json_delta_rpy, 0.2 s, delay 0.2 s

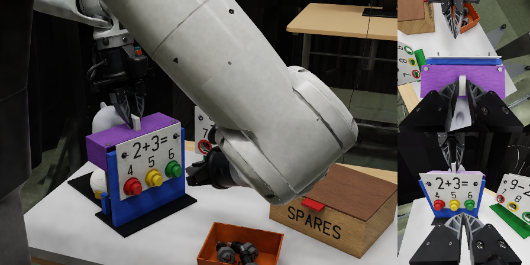R 375 -164 128, 42 81 -42, 89 -46 0, 0. L 421 -13 201, -11 -23 -97, -88 47 0, 12. Camera -434 -465 611, 86 30 -42, 33 -94 0

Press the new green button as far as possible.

{"right": {"position": {"x": 0.0, "y": -0.2, "z": 0.0}}, "left": {"position": {"x": -0.5, "y": 0.2, "z": -2.6}, "grip": 0.00}}
